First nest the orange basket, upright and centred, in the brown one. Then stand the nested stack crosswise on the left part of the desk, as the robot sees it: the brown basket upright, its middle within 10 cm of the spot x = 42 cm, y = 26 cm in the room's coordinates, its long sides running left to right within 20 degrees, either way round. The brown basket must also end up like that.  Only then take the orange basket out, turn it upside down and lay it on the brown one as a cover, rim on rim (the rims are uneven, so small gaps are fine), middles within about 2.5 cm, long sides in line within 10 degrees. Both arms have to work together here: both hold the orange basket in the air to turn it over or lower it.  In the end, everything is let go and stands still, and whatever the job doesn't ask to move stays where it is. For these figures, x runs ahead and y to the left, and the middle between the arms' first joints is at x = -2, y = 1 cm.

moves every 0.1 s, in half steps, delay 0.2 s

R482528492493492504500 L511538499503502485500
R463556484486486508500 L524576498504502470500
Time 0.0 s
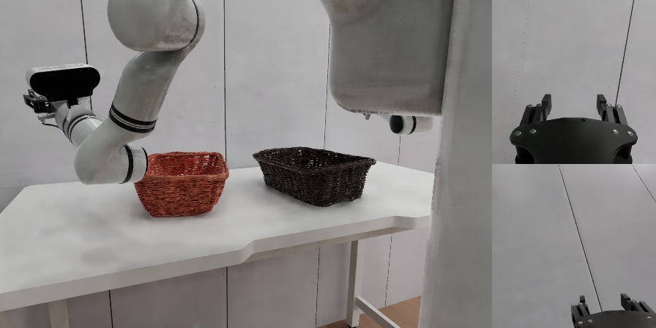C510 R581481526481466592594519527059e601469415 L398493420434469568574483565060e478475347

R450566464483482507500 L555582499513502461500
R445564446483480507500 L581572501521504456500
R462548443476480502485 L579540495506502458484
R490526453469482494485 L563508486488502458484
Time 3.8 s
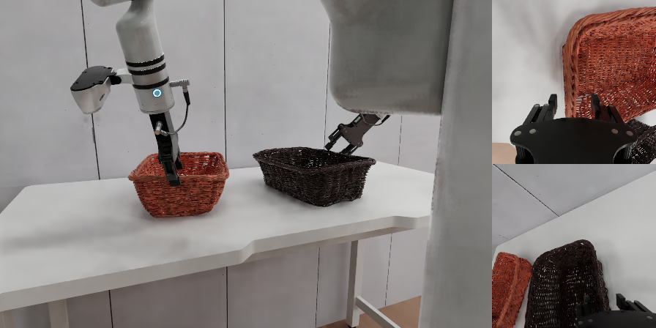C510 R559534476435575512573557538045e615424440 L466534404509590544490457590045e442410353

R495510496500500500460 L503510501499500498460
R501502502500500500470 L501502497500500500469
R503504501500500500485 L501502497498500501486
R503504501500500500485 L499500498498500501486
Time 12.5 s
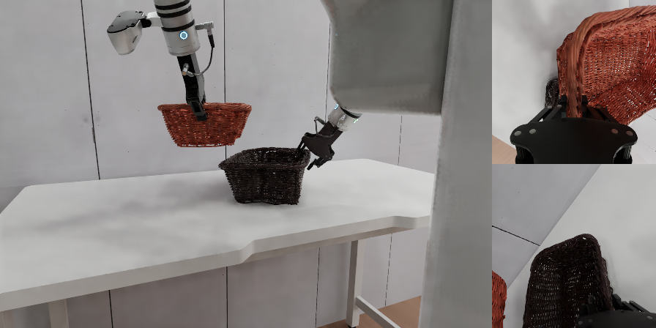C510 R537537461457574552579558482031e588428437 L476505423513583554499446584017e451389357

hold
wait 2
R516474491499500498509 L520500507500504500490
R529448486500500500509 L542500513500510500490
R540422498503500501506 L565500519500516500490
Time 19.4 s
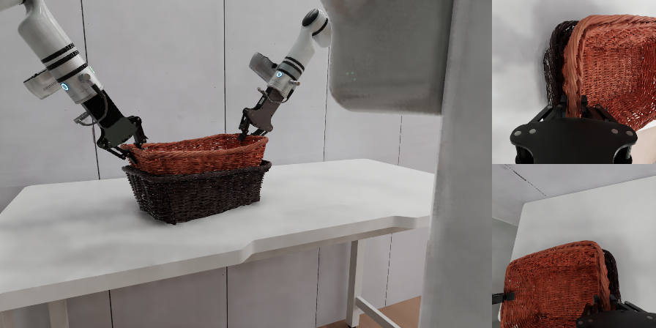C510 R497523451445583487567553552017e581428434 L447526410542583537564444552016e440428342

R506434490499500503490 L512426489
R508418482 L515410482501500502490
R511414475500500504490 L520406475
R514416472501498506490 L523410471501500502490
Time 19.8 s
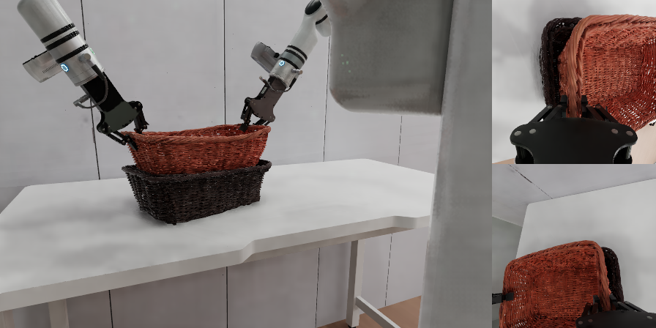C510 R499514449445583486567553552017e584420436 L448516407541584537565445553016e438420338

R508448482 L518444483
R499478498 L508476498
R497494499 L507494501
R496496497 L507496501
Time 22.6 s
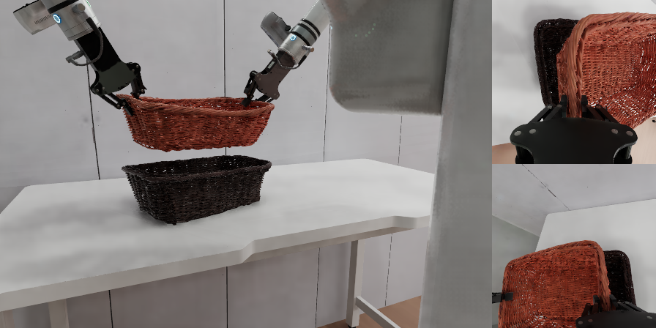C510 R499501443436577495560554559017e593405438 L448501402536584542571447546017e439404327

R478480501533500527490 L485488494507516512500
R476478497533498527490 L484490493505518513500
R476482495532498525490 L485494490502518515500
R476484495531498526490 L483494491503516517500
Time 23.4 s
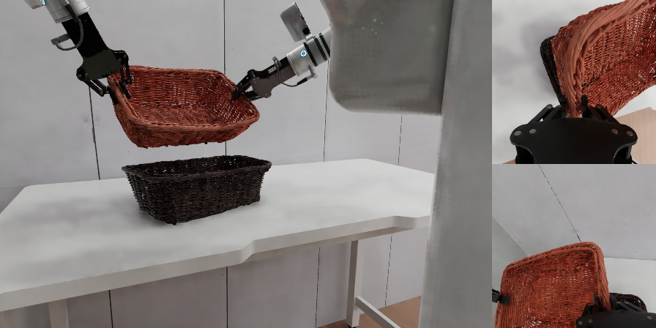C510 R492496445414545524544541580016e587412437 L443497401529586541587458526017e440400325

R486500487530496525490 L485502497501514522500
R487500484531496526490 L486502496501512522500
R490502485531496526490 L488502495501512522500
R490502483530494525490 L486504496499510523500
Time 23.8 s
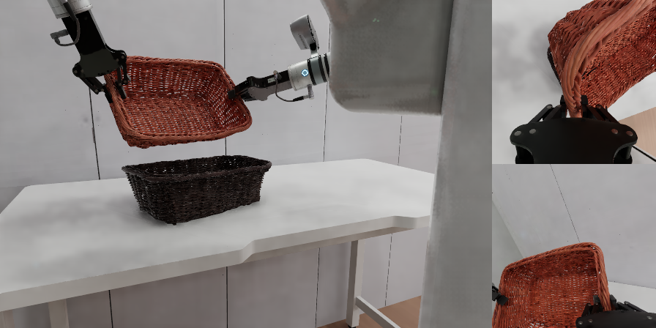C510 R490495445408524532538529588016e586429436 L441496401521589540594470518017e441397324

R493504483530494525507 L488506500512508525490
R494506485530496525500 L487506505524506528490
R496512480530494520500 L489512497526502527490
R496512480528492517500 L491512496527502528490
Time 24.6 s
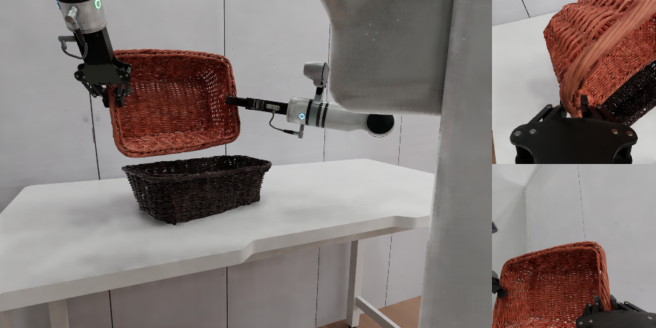C510 R488497445406487531532501595016e585458421 L439499401494578563600499510018e444393317

R507514505520498482500e516484521 L508510514532506525490
R509516504520500482500e517486518 L511516508530506525490
R514522504520500482500 L514518508529508527490
R513522507520502482500 L517520509529508527490
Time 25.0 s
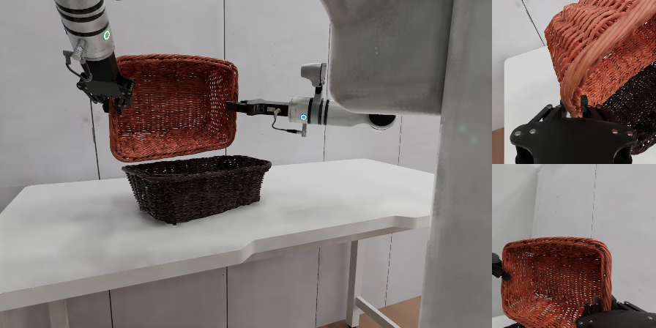C510 R489500446405495530530485594016e586455425 L438502403482560578598516510017e441405316

R512520509522504481500 L517520509529510527490
R513522511520506482500 L518520508529510527490
R516522512520506482500 L519520510528510530490
R516522512523508483500 L521522509526510531490
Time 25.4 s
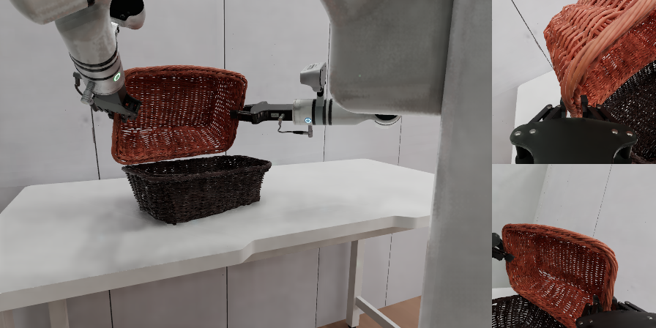C510 R491505447406503533530468590018e587453427 L440505405476539589594532511017e441426313

R515522515523510483490 L520522507525510532490
R517522514521512484490 L522522506523510533490
R518524513527504494490 L522520506521512534490
R518526513531498503490 L522520506521512534490
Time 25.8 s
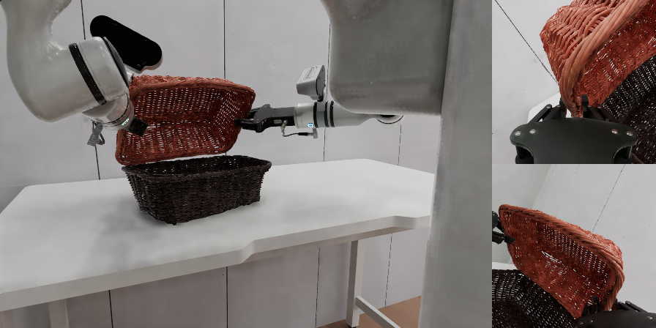C510 R494509449409508540531451581020e587454426 L442509408475517595586549514019e447446313

R517530509532494500490 L518520504516512537490
R516530507529492495490e524550461 L515520503510512538490
R515530506528486484490e523522487 L509520500497516536490
R514536501526484477490 L509524495488518536479
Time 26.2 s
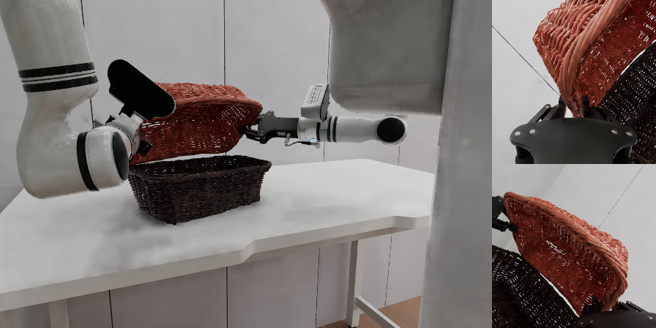C510 R496513452408500539530435570022e588462419 L444513409480500598574565515021e456461318

R511528503529484477478 L507526492485518536478
R509520504524486482477 L506526490488516532478
R510520501521490484477 L507522492489512526490
R508518502525490484514 L507520492490512528514
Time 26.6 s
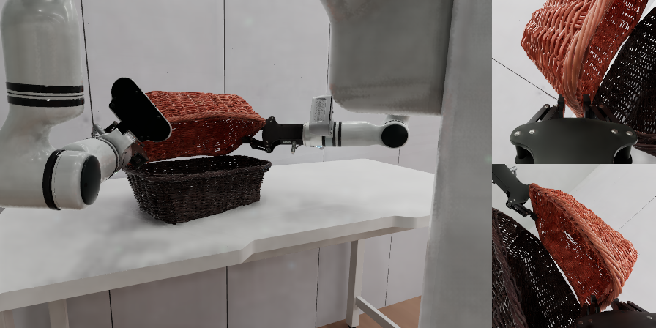C510 R498518451405505530515421560024e591464419 L445517409489501599559581505023e458464320

R508518502529488482506 L509518491488514532507
R507512501520490487500 L508512493492512523505
R505506502522490490500 L511506496494512522500
R504508500532488487500 L511506496492512534500
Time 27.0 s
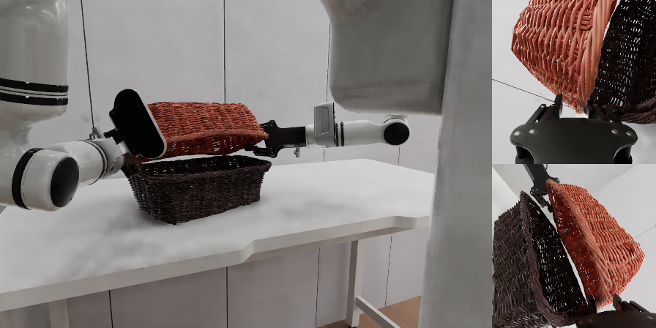C510 R499522451404511525502412547032e591462421 L445521407495507600543590496030e457463321

R505508497535488485500 L511504496490514535500
R504506495533490486500 L509502495490514531500
R503504498530492488505e511492512 L510502494492512527506
R503502498525492491505e512494509 L513500495493510524505
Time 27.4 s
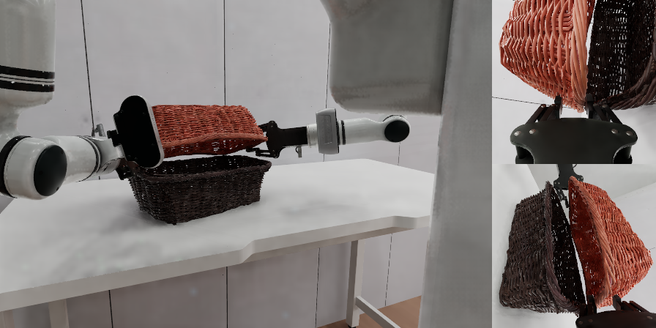C510 R500523451403514522492404527032e591461422 L444522407498512599522597488031e455460321

R506506494515494494500 L516500496496508514500
R504506495505496497500 L514500497499506503500
R502504495 L512500498499506503500
R502502495 L513500499499506503500
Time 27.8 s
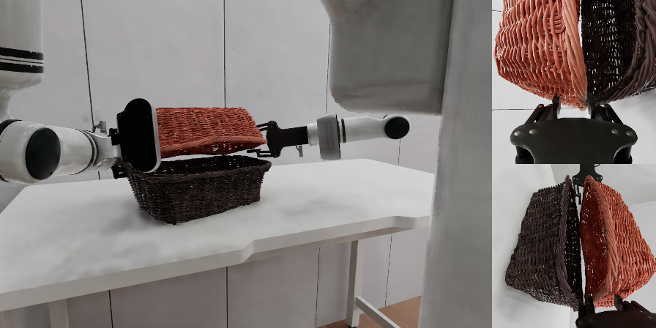C510 R500523451403516521487402513037e592459424 L444523406499516599510598484036e452457320

R503504496 L512500498498506501500
R503502496 L514500497501506502500
R503502496 L514500497501506502500
R503502496 L514500497
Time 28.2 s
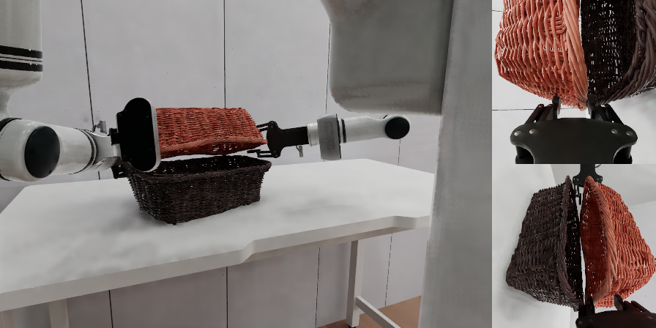C510 R500523451403516521487402513037e592459423 L444523407499516599510598484036e451456320

R501502497 L514498497
L514498497
R501502497 L514500497
R501502497 L512500498
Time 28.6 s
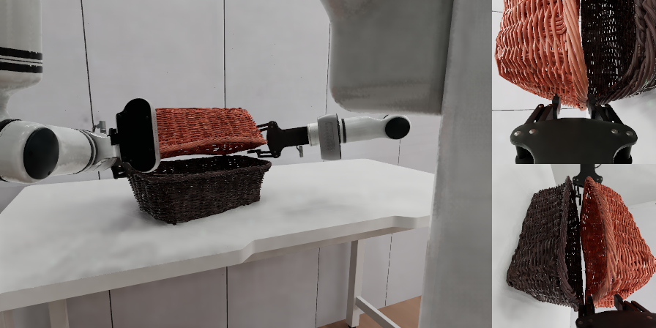C510 R500523451403516521487402513037e592459424 L444523407499516599510598484036e452457321

R501502497 L512500498
R506506494508496493500 L516502496497506511500
R511508491517494489500 L518504495492508518500
R511504491521494484500 L518502495489510522500
R510502492523494483500 L516500496489510525500
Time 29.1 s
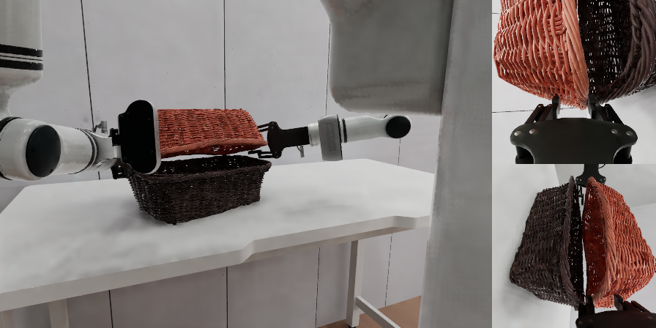C510 R501523451404517521484402509037e592458425 L444523406499518598505598482037e451455320

R507498496522494481505 L515498494488510527505
R504496500523494480505 L515494494486510528500
R503492501524494477505 L512490498483510528505
R503492501523494476500 L509486500482510526500
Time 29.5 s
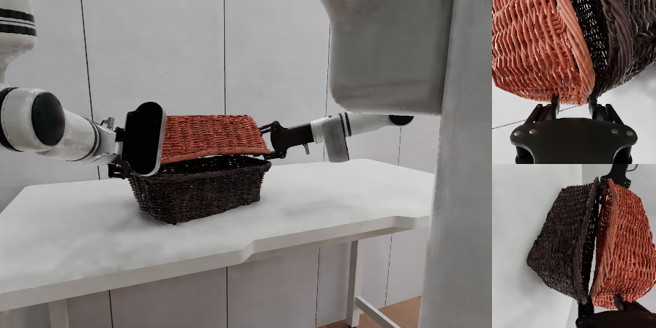C510 R503524450406527522471405492040e591450430 L445524405497527596486595472040e447448319

R503490501520494475500 L506486499482510526500
R504490503519494473500 L507488496480510525500
R519482510512496484500 L497480481489506513500
R537474516 L487472468497504504500
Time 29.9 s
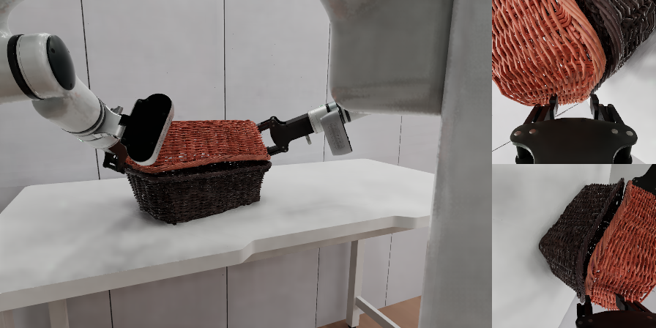C510 R504523450412541524454415475043e588438434 L444523404494542591465584459043e442437317

R552458519502500499511 L480458452500504504511
R556440515502500499511 L481440444500504504511
R552434515502500499512 L482436446498504505512
R550436516502500499507 L484440450497504504507
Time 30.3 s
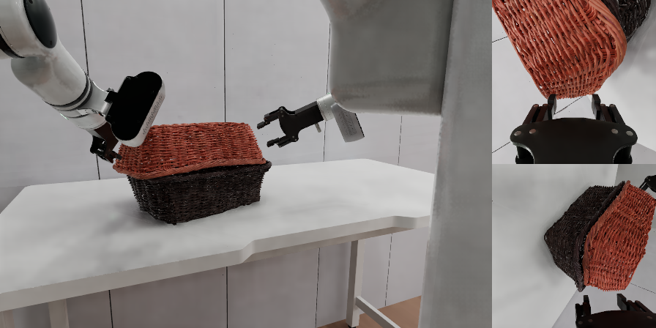C510 R511516452412542524452416474050e590429437 L442515399494542591465584459049e440428315

R529462511 L491466468
R512488509 L498490485
R503500501 L508500493
L508502493
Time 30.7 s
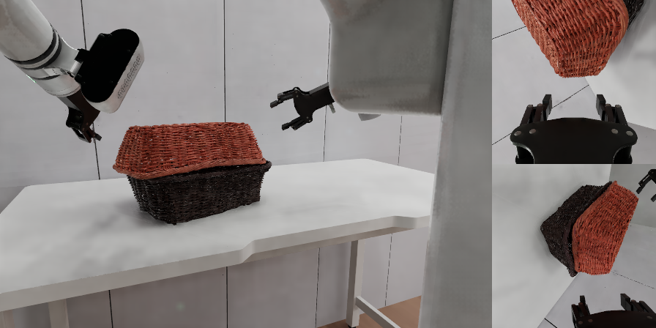C510 R518506454413542524452416473059e594419439 L438506392494542590464584458058e440418312

R504502500 L508502493
R505504502 L508502493
R505504502 L506502494
R504502500 L506502494
R504504500 L506502494
R505504502 L506502494
R505502502 L506502494
R504504500 L504500495
R504504500 L503500496
R504504500
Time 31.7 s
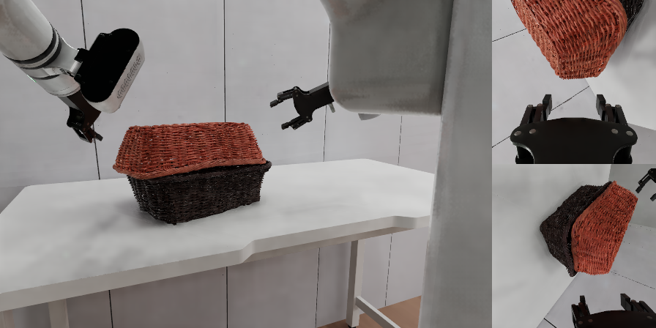C510 R518506454412542524453416473059e594419440 L439506391495542590464584459058e440417312

R504504500
R504504500
R504502500
hold
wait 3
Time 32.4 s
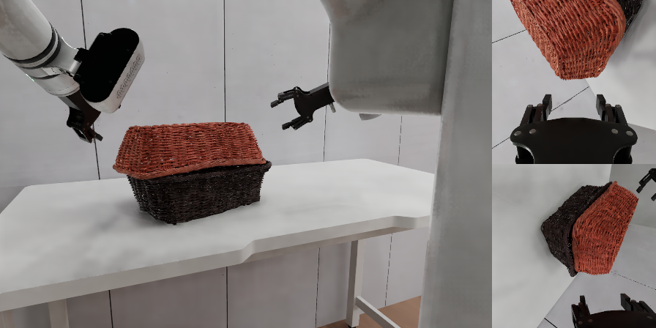C510 R519506454413542524452416473059e594419440 L439506391495542590463583459058e440417312

hold
hold
hold
hold
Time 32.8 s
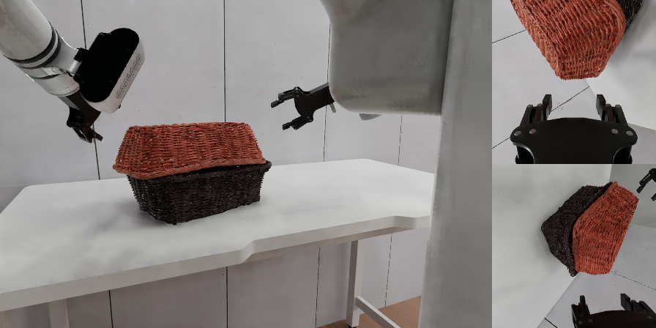C510 R519506454413542524452416473059e594419440 L439506391495542590463583459058e440417312

hold
hold
hold
hold
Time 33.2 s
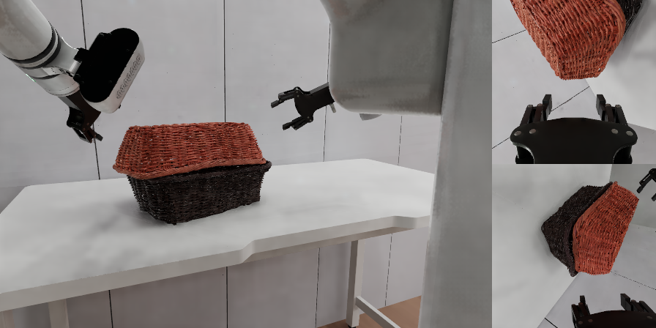C510 R519506454413542524452416473059e595419440 L439506391495542590463583459058e440417312

hold
hold
hold
hold
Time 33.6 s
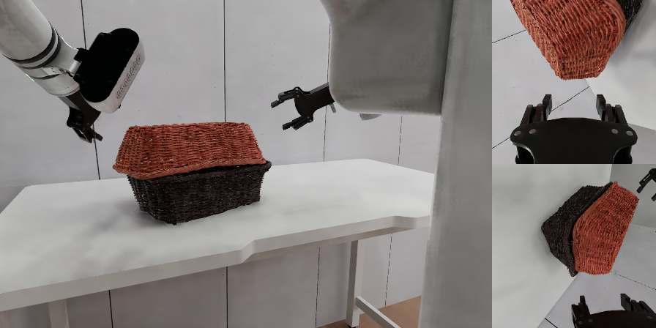C510 R519506454413542524452416473059e595419440 L439506391495542590463583459058e440417312

done
